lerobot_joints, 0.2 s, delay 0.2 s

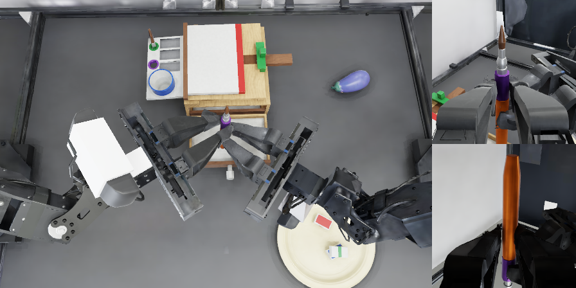R joints 15 6 39 58 -62 144, 37 -3 237, 55 83 0, -83 55 0, 11. L joints -16 -3 36 -67 -53 50, 35 6 278, 53 -84 -7, -84 -54 -1, 11. Camera -116 8 679, 30 1 -95, -1 -100 -1
{"right_j1.pos": 15.4, "right_j2.pos": 6.3, "right_j3.pos": 39.5, "right_j4.pos": 58.2, "right_j5.pos": -62.3, "right_j6.pos": 143.6, "right_grip.pos": 17, "left_j1.pos": -15.7, "left_j2.pos": -2.7, "left_j3.pos": 36.4, "left_j4.pos": -66.9, "left_j5.pos": -53.0, "left_j6.pos": 50.5, "left_grip.pos": 17}

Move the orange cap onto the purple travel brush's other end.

{"right_j1.pos": 15.2, "right_j2.pos": 6.4, "right_j3.pos": 39.7, "right_j4.pos": 57.1, "right_j5.pos": -62.6, "right_j6.pos": 144.1, "right_grip.pos": 44, "left_j1.pos": -15.8, "left_j2.pos": -1.9, "left_j3.pos": 36.7, "left_j4.pos": -66.7, "left_j5.pos": -53.2, "left_j6.pos": 49.5, "left_grip.pos": 0}
